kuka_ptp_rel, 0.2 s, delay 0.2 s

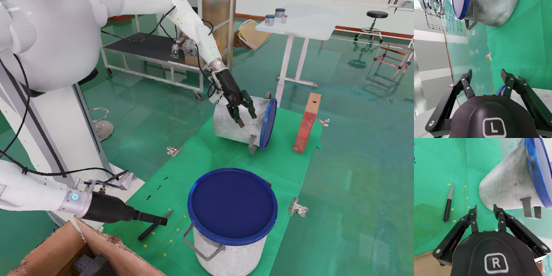R joints 79 -32 -97 81 -42 -15 -37, 459 -146 155, 46 56 -69, 84 -3 54, 45. L joints -60 15 68 -81 20 15 82, 522 341 259, 75 -33 -57, -58 10 -81, 79. Camera 817 -427 841, -42 65 -64, 84 54 0

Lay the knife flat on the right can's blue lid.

R: PTP_REL {A1 2.73, A2 -3.39, A3 -4.05, A4 -2.98, A5 -1.20, A6 -3.76, A7 7.29}
R: GRIP(44.4)
L: PTP_REL {A1 -14.05, A2 -2.25, A3 8.94, A4 -0.24, A5 16.96, A6 5.83, A7 -19.11}
L: GRIP(79.6)
